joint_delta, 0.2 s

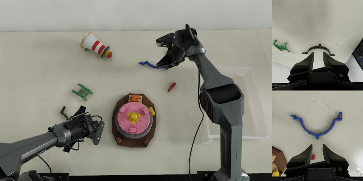R joints 15 135 -116 3 67 -15, 489 -169 62, 12 6 -99, 47 -88 0, 31. L joints -44 89 -39 30 59 42, 200 231 73, 17 44 -88, -96 28 -5, 27. Camera 9 -10 834, 42 -1 -91, -1 -100 0

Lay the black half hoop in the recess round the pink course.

R501499500500500499499 L487521521520488506501
